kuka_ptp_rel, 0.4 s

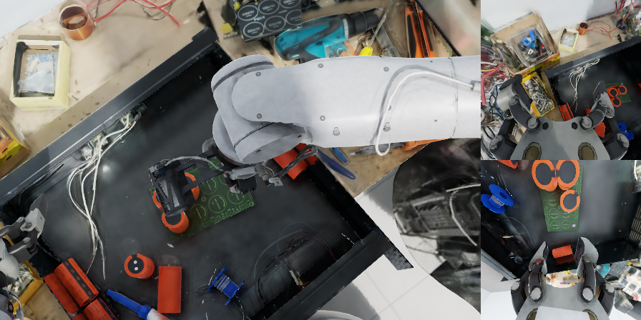R joints -6 -59 -5 -93 -19 -22 71, 401 -68 120, 2 16 -99, 100 -4 1, 54. L joints 89 -85 -93 -126 77 -7 -63, 463 238 217, 81 -14 -57, -15 -99 3, 121. Camera 228 -3 920, 22 -10 -97, -44 -90 0

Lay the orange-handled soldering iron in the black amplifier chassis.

R: PTP_REL {A1 1.56, A2 9.35, A3 -2.07, A4 -6.76, A5 -0.91, A6 -0.76, A7 -2.36}
R: GRIP(53.9)
